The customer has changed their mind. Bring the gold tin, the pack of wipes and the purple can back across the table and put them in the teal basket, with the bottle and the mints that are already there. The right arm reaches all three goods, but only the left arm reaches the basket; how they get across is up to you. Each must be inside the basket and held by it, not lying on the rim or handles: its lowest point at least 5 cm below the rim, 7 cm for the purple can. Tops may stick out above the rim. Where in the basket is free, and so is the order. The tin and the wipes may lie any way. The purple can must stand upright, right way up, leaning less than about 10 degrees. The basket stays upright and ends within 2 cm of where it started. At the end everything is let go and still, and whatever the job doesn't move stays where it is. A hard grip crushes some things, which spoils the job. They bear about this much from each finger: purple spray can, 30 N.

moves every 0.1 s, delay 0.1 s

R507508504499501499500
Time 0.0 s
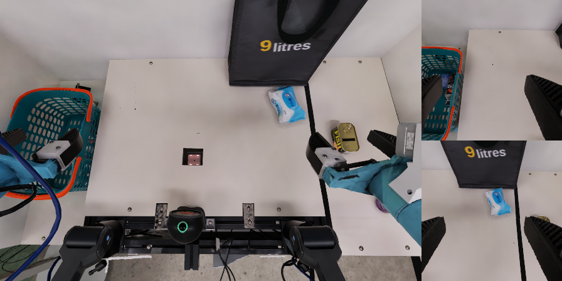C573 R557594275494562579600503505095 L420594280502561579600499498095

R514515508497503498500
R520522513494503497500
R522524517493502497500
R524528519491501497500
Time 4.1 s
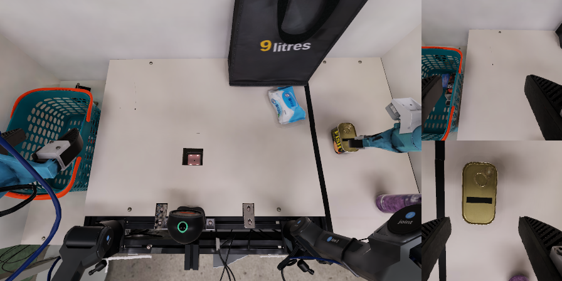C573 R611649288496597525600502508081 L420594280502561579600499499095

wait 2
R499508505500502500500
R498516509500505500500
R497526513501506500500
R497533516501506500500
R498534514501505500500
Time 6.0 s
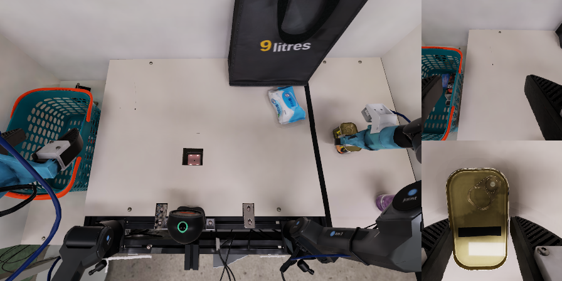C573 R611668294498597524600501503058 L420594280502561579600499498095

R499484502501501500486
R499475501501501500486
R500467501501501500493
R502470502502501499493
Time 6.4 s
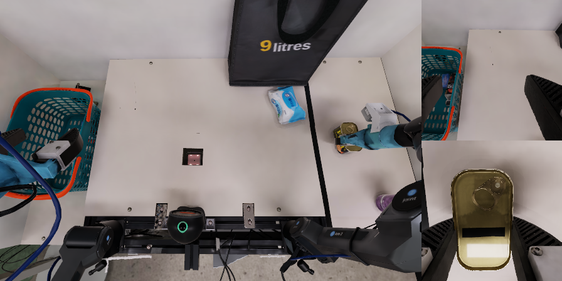C573 R609667294496597523600503503053 L420594280502561579600499498095

R503477502502501498493
R503485501
R503488500
R504489501
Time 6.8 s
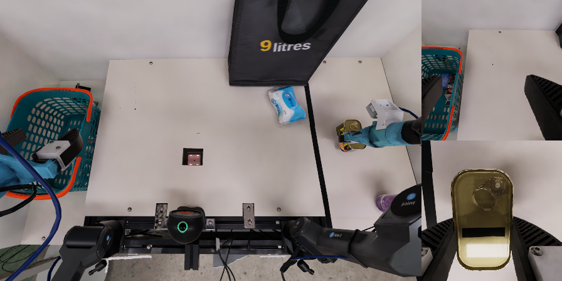C573 R609663294496597524600504502053 L420594280502561579600499499095

R504488501
R503490501
R502493501
R501497500
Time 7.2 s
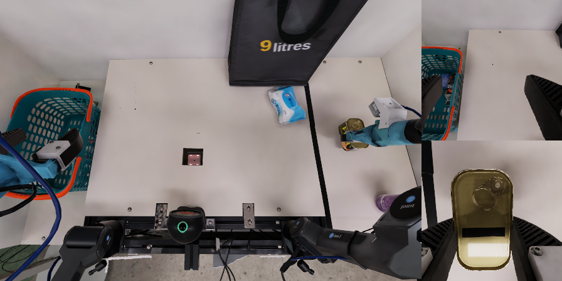C573 R610660295498597525600502502053 L420594280502561579600499499095

hold
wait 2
R489500498
R477500496
R465502493
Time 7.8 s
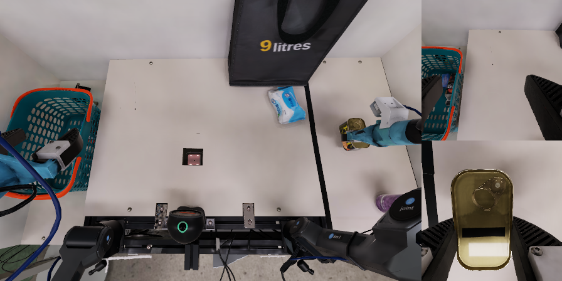C573 R609659294498597525600502501053 L420594280502561579600499499095

R458504493
R457504493
R457503494
R458503494
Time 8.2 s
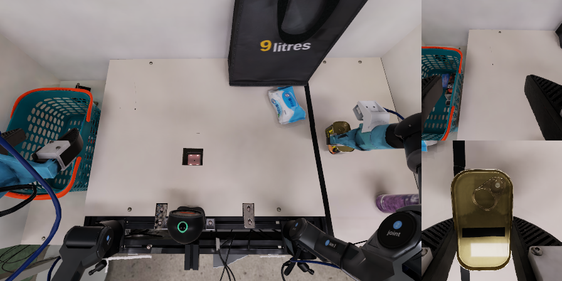C573 R596659291498597524600502502053 L420594280502561579600499499095

R458503494500499500490
R458503493500498500490
R458503493500497500490
R458503493501496500490
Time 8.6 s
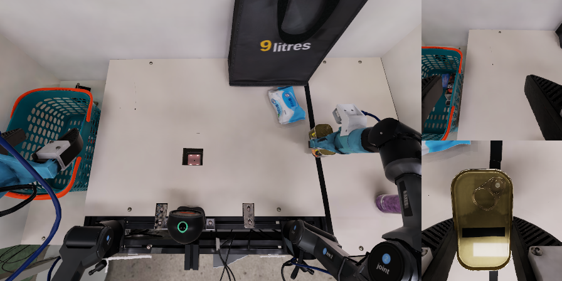C573 R582659289497597524600502504053 L420594280502561579600499499095

R458503493501495500490
R458503494500494500490
R458503495500494499490
R458503496500493499490
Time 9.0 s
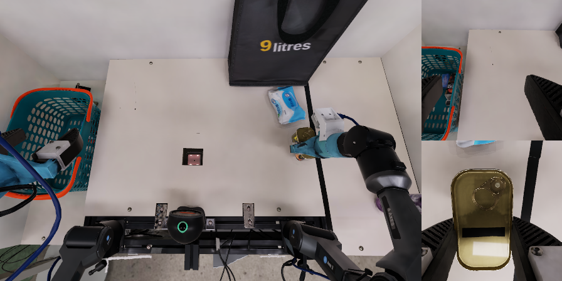C573 R568659286496597524600502510053 L420594280502561579600499499095

R457503496500493500490
R457503499500492500490
R457503501501492500490
R457502503501492500490
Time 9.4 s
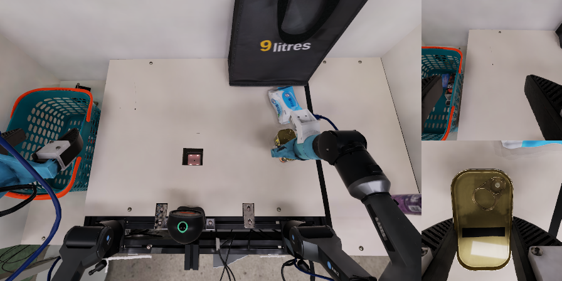C573 R554659284494597523598502518053 L420594280502561579600499499095

R457502506501493500490
R457502510501494500490
R457502513500495499490
R458502515500495499490
